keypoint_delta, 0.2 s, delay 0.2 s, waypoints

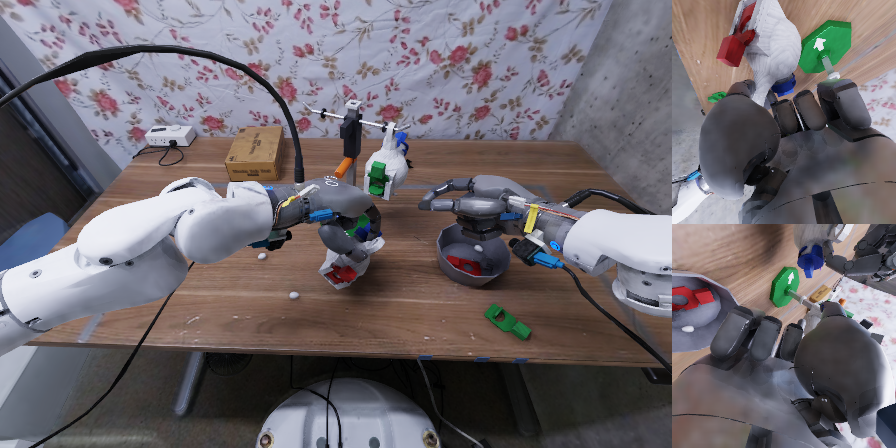R 153 346 376, -88 42 21, -40 -43 -81, 34, tips -42 -139 236, -40 -182 236, -13 -138 139, 5 -143 129, 24 -148 124. L 47 401 321, 30 95 -4, 37 -7 93, 20, tips -55 153 223, -54 183 224, -25 148 130, -6 152 122, 13 163 111. Camera 538, -1 73 69, 100 1 0

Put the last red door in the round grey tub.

R392473455495498495540575469t500500500i500500500m500500500 L359507615564457430585444466i500499500
